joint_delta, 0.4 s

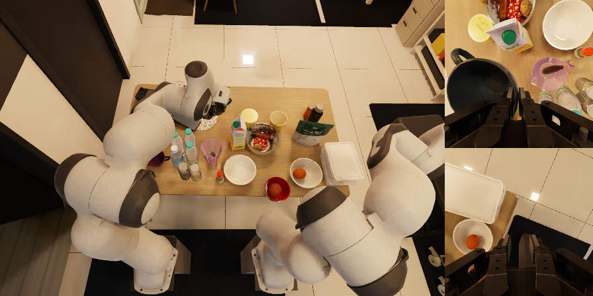R joints -37 -17 -20 -137 -6 121 -30, 242 -635 364, 1 -1 -100, -93 -37 0, 26. L joints -27 -1 4 -126 -4 139 39, 535 12 356, 20 -14 -97, -95 23 -23, 7. Camera -97 -11 1257, 45 -2 -89, 0 -100 2

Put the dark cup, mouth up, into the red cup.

R500500500500500500500501 L529484538470456518613493
